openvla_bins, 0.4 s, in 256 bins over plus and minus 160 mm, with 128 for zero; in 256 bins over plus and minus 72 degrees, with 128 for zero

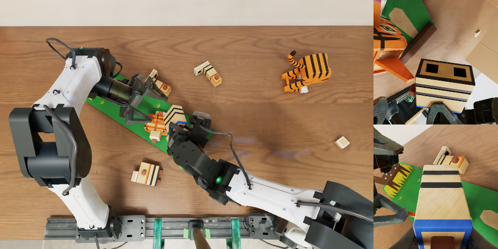R -30 5 676, -41 -63 66, 80 10 59, 31. L -90 -45 677, 81 35 47, 57 -64 -51, 91. Camera 784, 0 -33 -95

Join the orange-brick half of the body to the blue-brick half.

128 129 128 128 128 128 0 101 203 130 97 88 105 252
